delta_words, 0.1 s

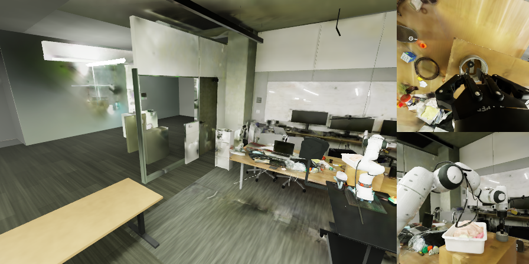R 2475 1064 2372, 1 100 2, -39 2 -92, 30. Camera 1383, 0 26 96, 100 0 0

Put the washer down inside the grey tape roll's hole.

R left 20 up 50 near 5 tipnear 1 tipleft 1 open 1
